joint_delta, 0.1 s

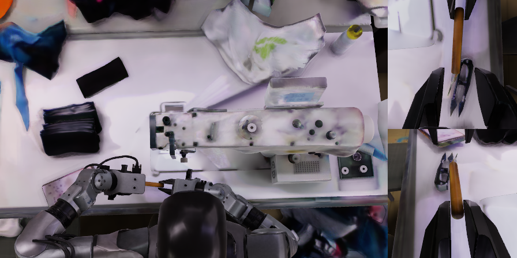R joints -12 -19 50 -12 -2 9 31, 127 97 42, 13 93 -34, 99 -14 -2, 11. L joints 44 101 25 -37 -28 11 -46, 132 172 79, -5 -43 -90, -100 7 1, 30. Camera 125 8 1104, 15 0 -99, 0 -100 0

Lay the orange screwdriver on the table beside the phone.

R499501500502501488500489 L500500500500500500500499
